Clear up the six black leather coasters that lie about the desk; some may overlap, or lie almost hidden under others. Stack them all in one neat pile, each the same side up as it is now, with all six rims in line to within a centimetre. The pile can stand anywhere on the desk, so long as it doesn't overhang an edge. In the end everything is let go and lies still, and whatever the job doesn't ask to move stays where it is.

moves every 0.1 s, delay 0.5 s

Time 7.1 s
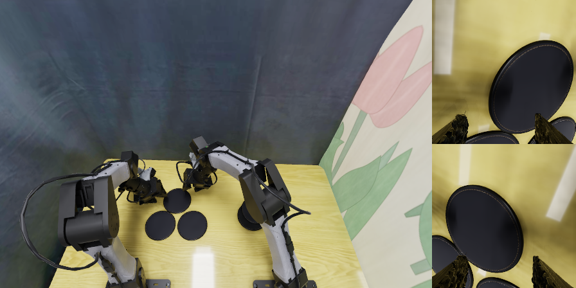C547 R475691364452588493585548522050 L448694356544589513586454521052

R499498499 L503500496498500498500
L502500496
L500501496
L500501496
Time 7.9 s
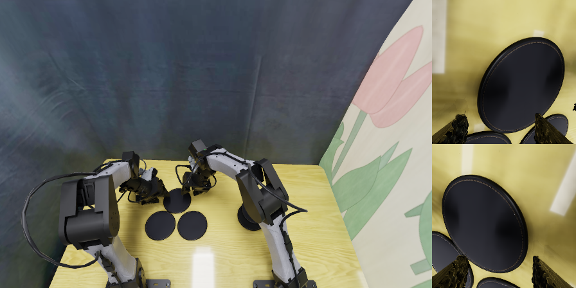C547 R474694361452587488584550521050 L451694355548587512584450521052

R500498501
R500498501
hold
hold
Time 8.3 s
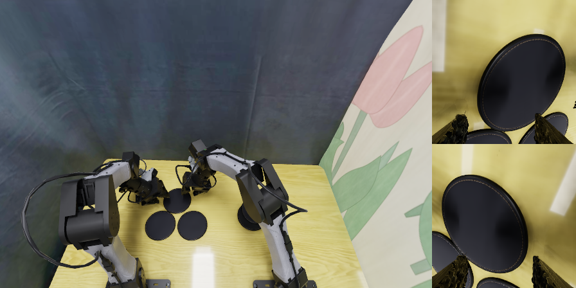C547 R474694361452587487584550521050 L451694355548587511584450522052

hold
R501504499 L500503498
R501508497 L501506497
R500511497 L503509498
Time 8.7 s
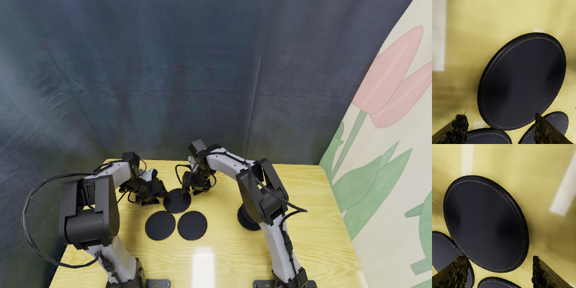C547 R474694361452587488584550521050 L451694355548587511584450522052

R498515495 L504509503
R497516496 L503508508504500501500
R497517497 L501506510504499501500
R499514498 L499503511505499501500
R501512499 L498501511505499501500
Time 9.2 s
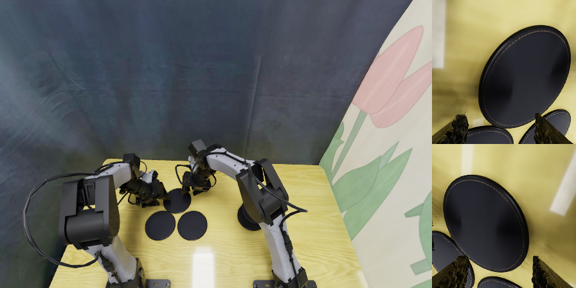C547 R474694361452587487584550520050 L452696352549587508584451523052

R501509499 L498501510505500501500
R501509499 L498501509504500501500
R501509499 L498501508504500501500
R501509499 L498501508504500501500
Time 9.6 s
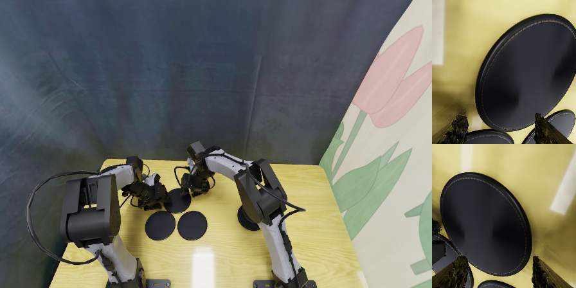C547 R473696360452587487584550521050 L453698351549587507584451524052

R501507499 L498501508504500501500
R500504500 L498501507504500501500
R500502500 L498501507503500501500
L498501507503500501500
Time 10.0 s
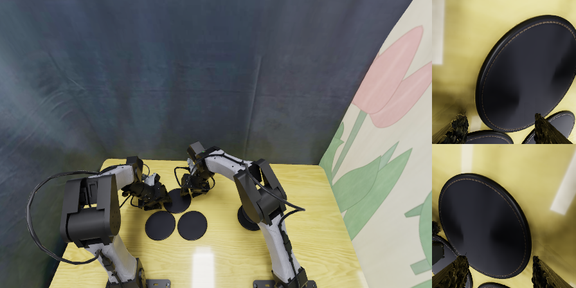C547 R473697360452587487584550520050 L453698351549587507584451524051

L498501506503501501500
L498501506503501501500
L498501505
L499501501
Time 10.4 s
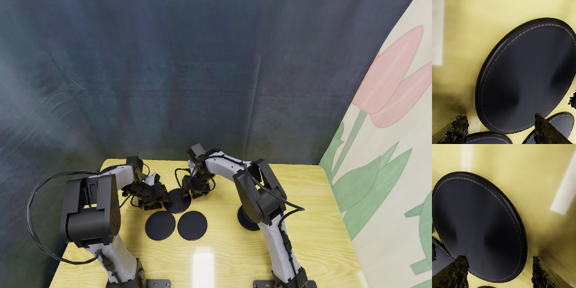C547 R473698360452587487584550520050 L453698352549587508583450524051

L499501498
L499501498
L499501498
L499501498
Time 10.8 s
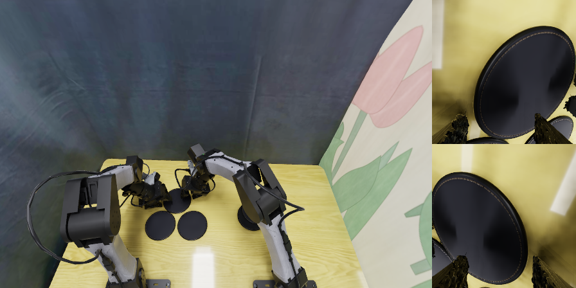C547 R473698360452587487584550520050 L453698354549586511583450523051

L499501498
L499501498
L499501498
L499501498
L499501498
R502505499499500499500 L499503498498500500500
R502511498498500498500 L499505497497499500500
R503515497497500498500 L500506496496499500500
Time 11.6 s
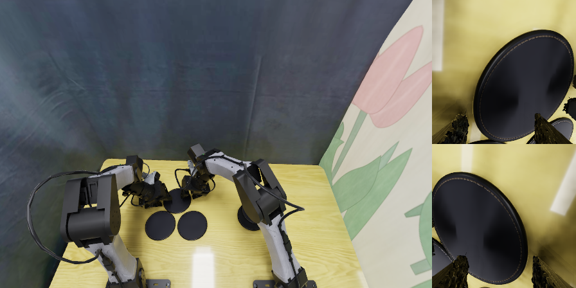C547 R473698360452587487584550520050 L453698354549586511584450522051

R504520497496500497500 L500508496495499500500
R503519496496500497500 L500508496495499500500
R502519497496500497500 L501508496496499500500
R501519496496500497490 L502508496496499499490
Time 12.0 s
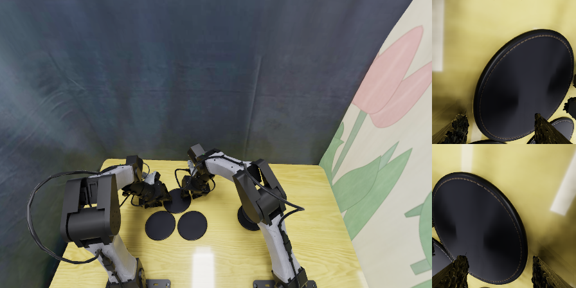C547 R473698360452587487584550520050 L453698354549586511584450521051

R500519496496500498490 L503508496496499499489
R499517496495499500485 L505507496496500496484
R497515495495499502490 L507505496497500494490
R494512495495498504494 L511501496498500492494
R489509494495497506500 L516498498499501489500
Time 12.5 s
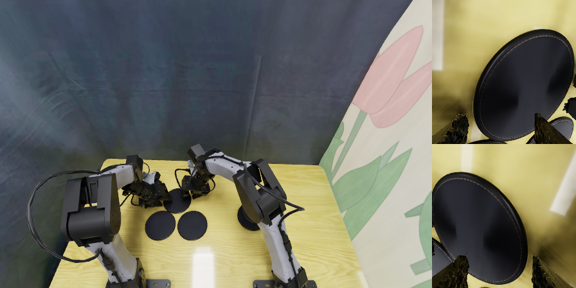C547 R473699360452587487584550520046 L453698354548587510584451522047

R486497496498497509500 L516494500502501489500
R483484498501497511500 L517489502504501489500
R481474499503497512500 L518485502504501490500
R479464499504497512500 L520481503504501491500
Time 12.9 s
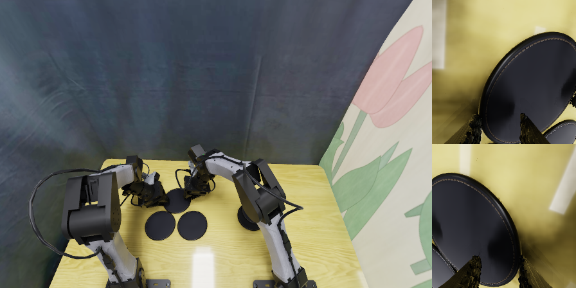C547 R473700360453587487585549520031 L452699354548587510584451523031

R479452500505497512500 L520473503504501491500
R478440500505497513500 L520464503504501491500
R484433499505498513500 L524457503504502491500
R487427499506499514500 L527449504504502491500
R499431497506501514500 L539448503504504491500
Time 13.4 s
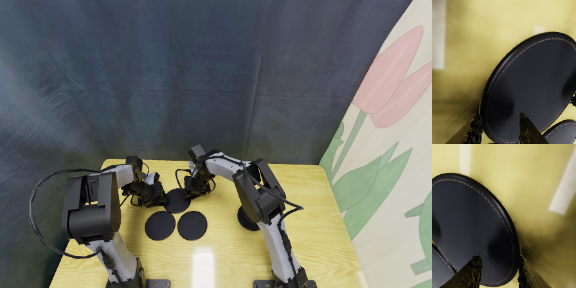C547 R473700360453587487585549520030 L452699354548587510584451523030

R510438495505503514500 L550451500504506490500
R528454491503506513500 L566459496502509488500
R539468487502507512500 L576464494502511488500
R545476487502509512500 L581467495502511488500
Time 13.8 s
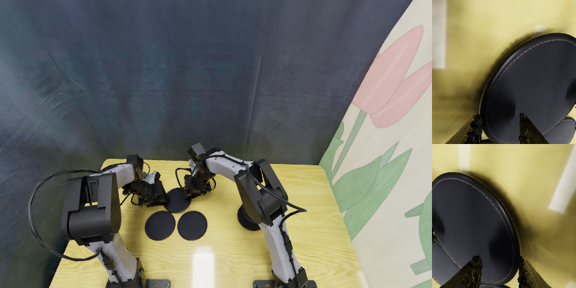C547 R475694359453588488586548519030 L453696354547588509585452521030

R545477491504509513500 L581468498503510488500
R543476495507509513500 L581469501502509488500
R543475497508508514500 L581472504502509488500
R543476497509508513500 L582476505502509489500
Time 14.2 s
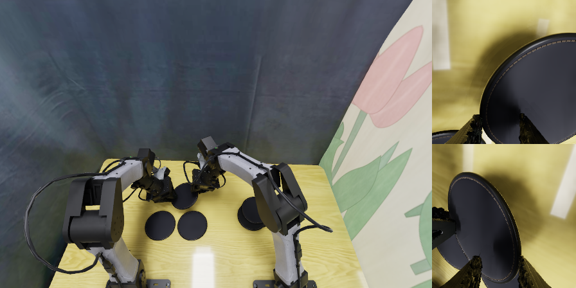C547 R487685357452587494586549512030 L466692353547588503588453510030

R544477496509507513500 L582477504502509489500
R544478495509507512500 L582476502502509489500
R544478494509506512500 L583476501501510489500
R540484491508505511500 L578480500501509489500
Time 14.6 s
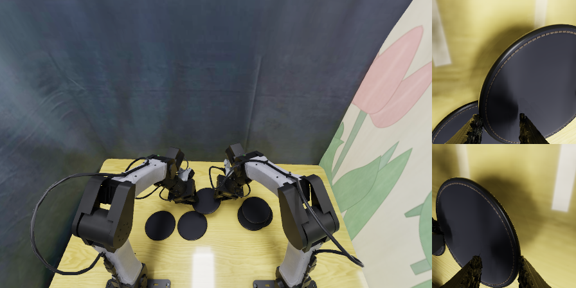C547 R509686352452588501588548496030 L487689349547588495588453497030

R535490490507504511500 L573486497499509489500
R523493490506501511500 L562489495498507490500
R517493492506500510500 L555488496498506490500
R508490495506499510500 L546486497499504490500
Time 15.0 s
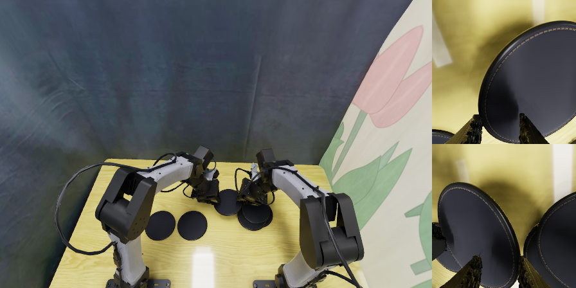C547 R530686350453587511586549483030 L508689349546588489587453485030

R502490496506498510500 L540484497499503490500
R498494496503498509500 L531484497499502491500
R497498495501498508500 L525484499499501492500
R495501495499498507500 L520484500499500493500
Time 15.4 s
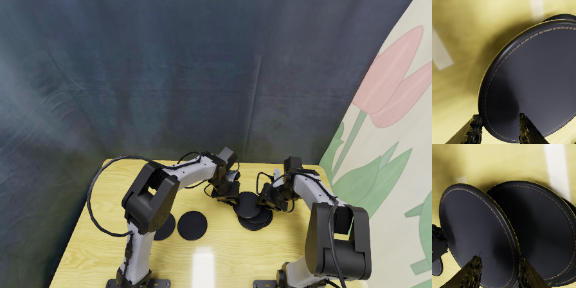C547 R546689347454587517584549476030 L524693349545588485585453476030

R496505494497498506500 L516484501500499494500
R495503495498498506500 L516483500500499494500
R495499497499499506500 L516482499499499494500
R495495499501499506500 L516481499499499493500
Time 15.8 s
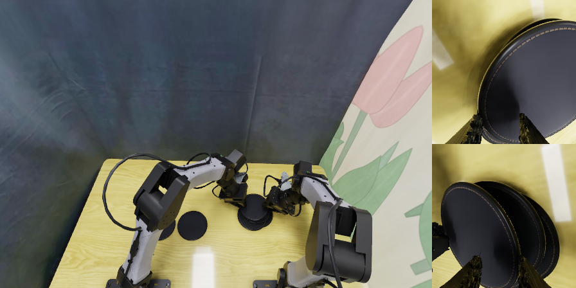C547 R550690345455587519584549475030 L529695348544588483584453474030

R495494500501499506500 L516481500499499493500
R495494499501499506500 L516482500499499493500
R494494499501499506500 L516481500499499493500
R493494499501499506500 L514483499499499493500
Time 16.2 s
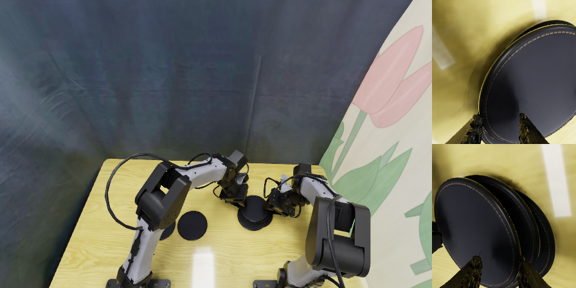C547 R550693344454587515583548474030 L529696348543589483585454473030

R492494499501499506500 L511487497498500494500
R491495499500499505500 L509489495498501495500
R492495499500499505500 L509490495499501495500
R492495500501499504500 L509490496499502495500
R493495501501499504500 L509491497500502495500
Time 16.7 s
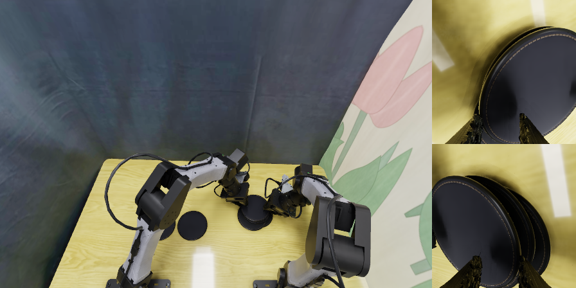C547 R552693344454587516583549473030 L530694350544588485585453474030

R493495502501499504500 L509491498500502495500
R494496502502499504500 L509491498500502495500
R494496503502499504500 L509491499501502495500
R494496503502499503500 L510491499501502495500
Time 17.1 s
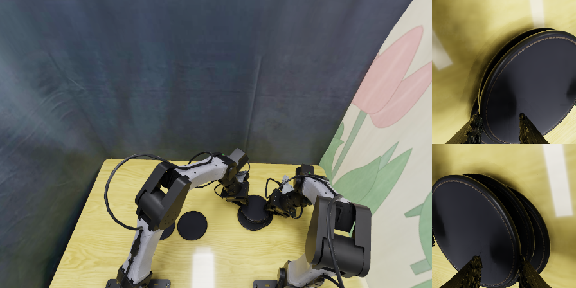C547 R551693344453587515583549473030 L530694349544588484585453476030

R494496503502499503500 L510491499501502495500
R494496503502499503500 L510491499501502495500
R494496503502499503500 L510491499501502495500
R494496503502499503500 L510492499501502495500
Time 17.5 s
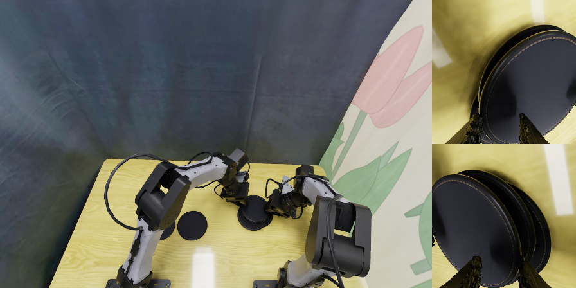C547 R551693343452587515583550473030 L530694349544588483585453477030

R494496503502500503500 L510492499501502495500
R494496503502500503516 L510492499501502495517
R494496503502500503516 L510491499501502494517
R497497503501500501508 L507493500502501496508
R499499502 L503496503502500498500
R499499502 L502496503502500498500
R499499502 L502496503502500498500
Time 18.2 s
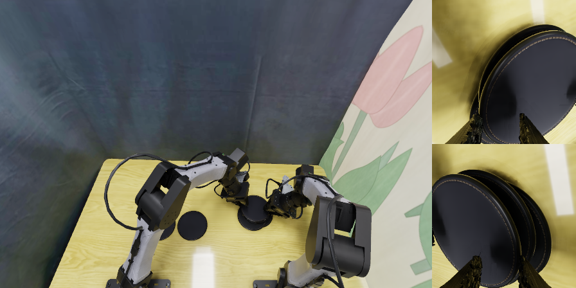C547 R550692343451586515582551474038 L531693348545588483585452477038

R499498502501500500517 L502496503502500498517
R499498502501500500517 L502495503502500498517
R507497500500500497515 L494495504502499501515
R516496498499501494506 L483496504501498505506
R519489497499501494496 L480489505501498505496
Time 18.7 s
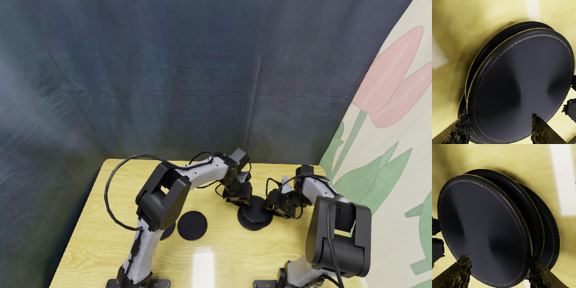C547 R550692343450585515581553474046 L532693348546587482584451476047

R522482496499500494495 L478483505501499505495
R517479496500499493500 L471481504501497506500
R513478496500498492500 L463483502501495509500
R500486494500495492500 L448495497499491512500
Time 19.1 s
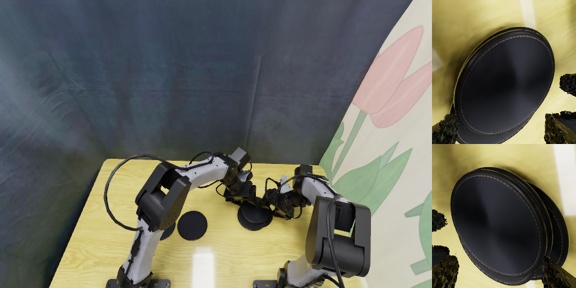C547 R549692344448584515580554474068 L533691349549585483582448475069

R489494494499492491500 L435506493497488513500
R472500494499487491500 L416520489495482515500
R464501496499486491500 L408526489495477515500
R454501499501484491495 L401526487496473514495
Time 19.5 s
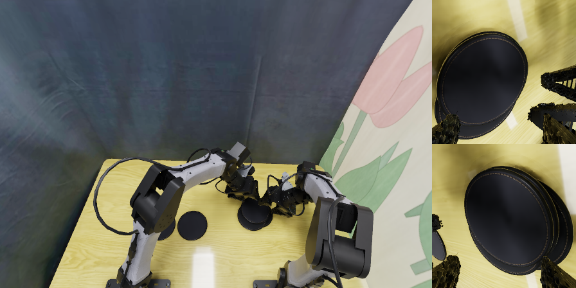C547 R548686344446583515579556476063 L536680349557581485576442472063

R448501505503483491495 L397523487497471513495
R442502512505483491495 L394523486497469513495
R440505518505483492500 L393525484496469513500
R439508520505484492500 L394527480494469513500
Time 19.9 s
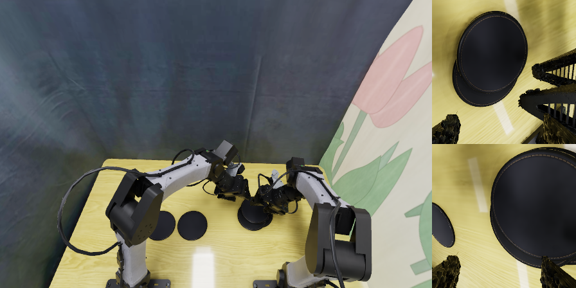C547 R535684340444583504582556489063 L520677343558581490579441480063

R437508521506484492500 L395529474492470514500
R434508521507483493495 L397529467490472513495
R432508521508483493495 L400530458487474512495
R440520521508485493500 L413541454484479511500
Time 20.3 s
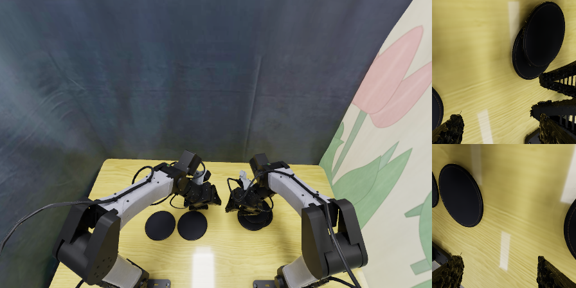C547 R510682336445582487582557511057 L494676339560580506580440501057

R451532519507487492500 L427552451482483509500
R466538516505491491500 L448555453482489506500
R473537516506493491500 L462549457483492504500
R482530516507494492500 L475542463483496503500
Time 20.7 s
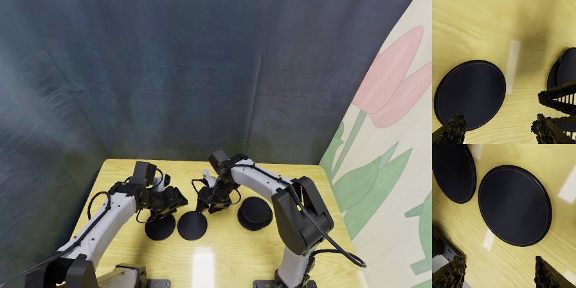C547 R483681337449582475575557532052 L464676338553579531576440525053

R487525516508496493500 L483539468483497502500
R495523517508498493500 L489536471484498501500
R500524517507499493500 L493534472484497501500
R505521519507500493500 L495529473484498501500
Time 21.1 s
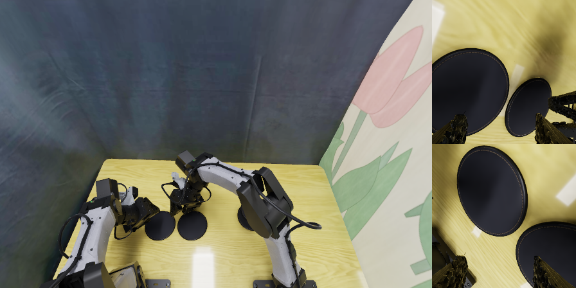C547 R464689336453582467570557543052 L445685332543581539571443541053

R507518520508501493500 L496526473484498501500
R509515521508501494500 L496523472484498501500
R509514521508501494500 L497523471484498501500
R509514521508501494500 L497523470483498501500
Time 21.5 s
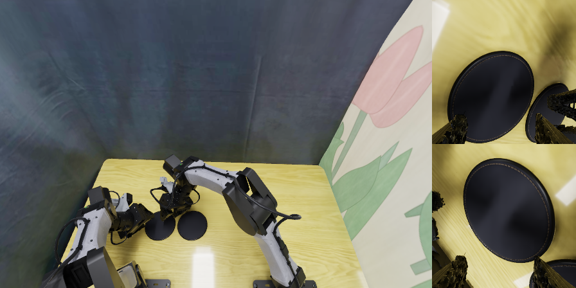C547 R457692334455582465567557547052 L442690331542582539570443543053

R509514521508501494500 L497523470483498501500
R510514520508502494500 L497520472484498501500
R510513516507502494500 L497515477487499502500
R509510515506502495500 L498510481490499502500
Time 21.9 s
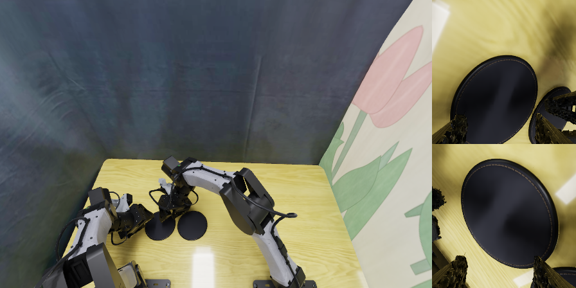C547 R457693334456582464567557547052 L441691332542582539570443543053

R507507513505502496500 L500506486492500502500
R505505510504501497500 L500504491495500501500
R502502506503501498500 L500501495
R499499502
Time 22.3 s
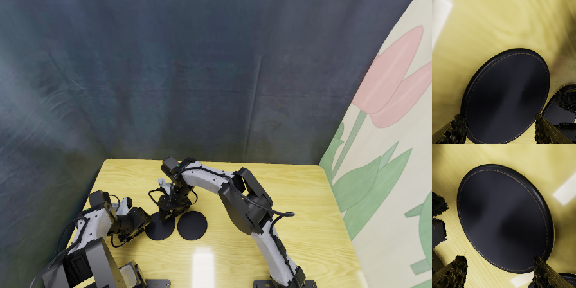C547 R457694335457584466568555549052 L441695328542584534570446547053

R498498501
R498498500
R498498499 L500499502
R499499498 L500499502
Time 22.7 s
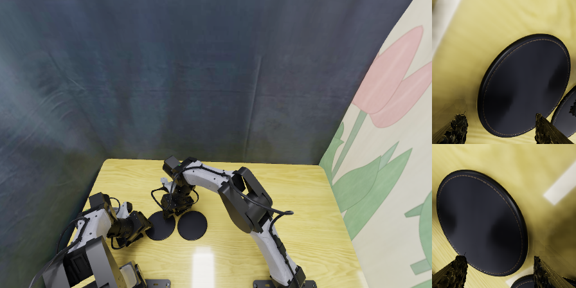C547 R459697338461587470571550550052 L440696325541587528570451551053

R499499498 L500499502
R499499498 L500499502
R499500498 L500499502
R499500498 L500499502
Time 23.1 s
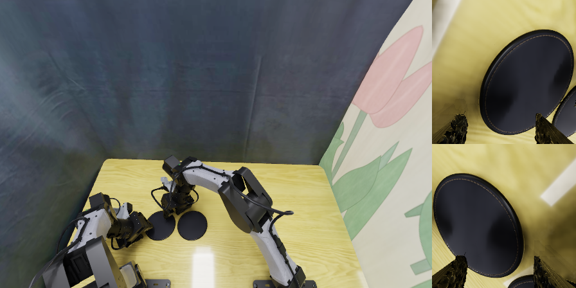C547 R459696339461587471571549551052 L441696324541587528570451551053

R499500498 L500499502
R498502497 L502501503
R496504496 L503503503
R496506496 L504505504
R496508495 L504506505
R497508494 L503505505
R499508493 L501503505
R500508493 L500502504
R501508493 L500502504
R501509493 L501502503
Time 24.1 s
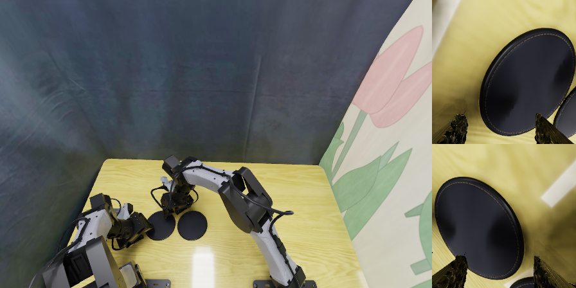C547 R459696340460587472571549550052 L441697324541587527571451551053

R501508493 L501502503
R502508493 L501501502
R502507495
R502504497
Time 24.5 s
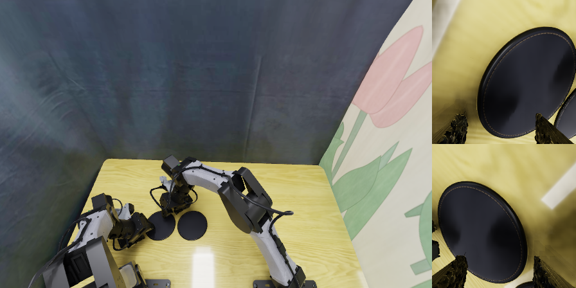C547 R458696340459587472571550551052 L442698324541587527571451550053

hold
hold
hold
R502506498498500499500 L501502500499500499500
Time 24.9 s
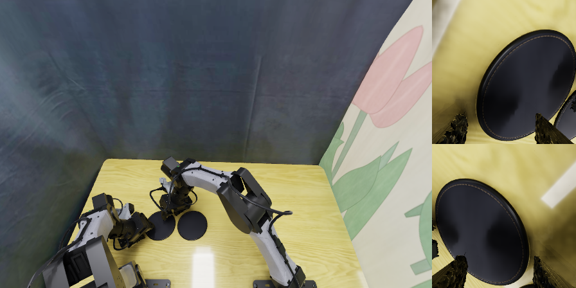C547 R458698338460587471571549551052 L442698325541587528570451552052

R503511498497500498500 L501503499
R503516497496500497500 L501504499498500499500
R504520496496500496500 L501504498
R504520496496500496495 L502504499498500499495
R503519496496500497495 L502503499498501499495
R502518495496500497491 L503504499498501499491
R501518494496500497493 L504502498498501498493
R500517493494499499486 L505501498499501496486
R500516492493498500490 L506499498500501493490
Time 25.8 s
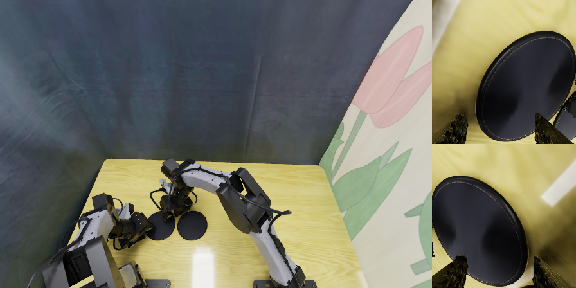C547 R458698338460587471571549550050 L442698325541587528569451552050

R496512490493498502494 L509496500502501491493
R492509486493497504500 L513492504505502489500
R489497488495496507500 L513490506508503491500
R486485489498496510500 L513487509510503493500
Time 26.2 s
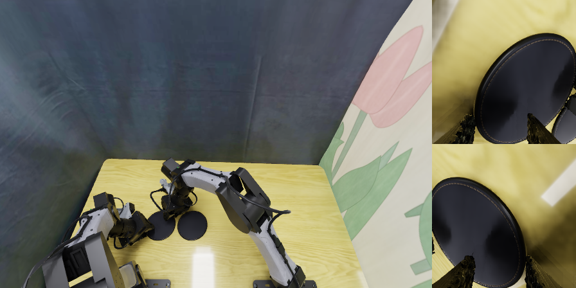C547 R458699339461587471572549550036 L442699325541587527570451553036

R483474489499496510500 L514483510510503493500
R481464489501496511500 L515478511509503494500
R481452489501496511500 L515470511509503494500
R481440489502496512500 L514462512508503493500
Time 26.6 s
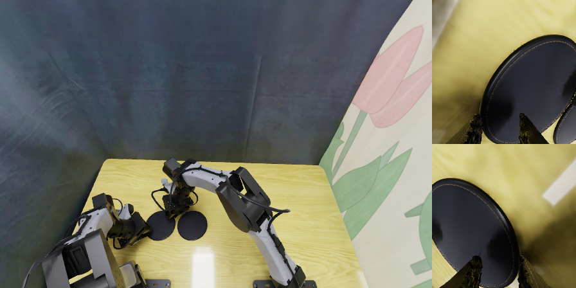C547 R459700339460587470572550548030 L441699325542587526568451554030

R485433489501498513500 L517456513508503492500
R489427490501499514500 L521453515508505492500
R502428490501502514500 L533455516508508492500
R513432490499505514500 L543457516507511492500
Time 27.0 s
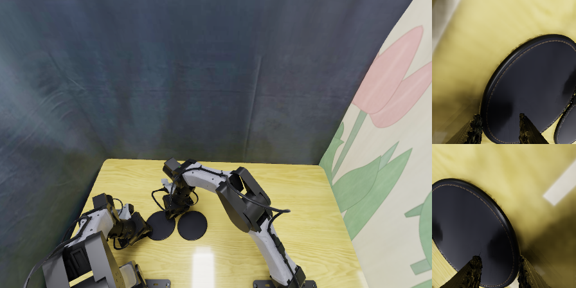C547 R459700339460587471572549549030 L442699325540587527570452553030

R529445489499509514500 L557465518506515492500
R539457489498512514500 L566471522506516492500
R544467492499515514500 L571475526507517492500
R543470500501516515500 L570477533509516492500
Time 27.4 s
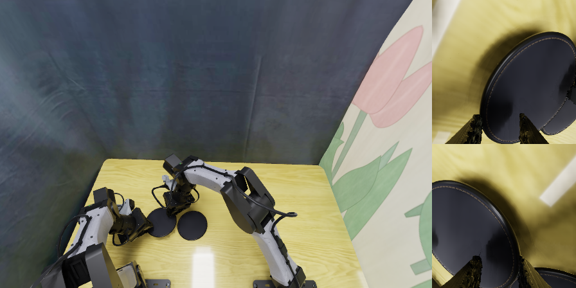C547 R462692341460588474574547548030 L444691326541587526572452549030

R542471507503516516500 L570477539510515492500
R542471511505517516500 L572476542511515492500
R544472512506517515500 L575476542511515492500
R545473511507516514500 L577476540511516491500
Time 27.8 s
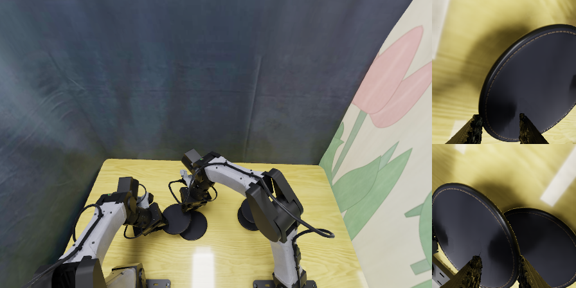C547 R481686338458588479581547535030 L463688326546588512581452535030

R545474511508516514500 L579476538510517491500
R546476510508515513500 L580476537510518490500
R547477509508514512500 L582476535509519490500
R547478508508513511500 L583476532509520489500
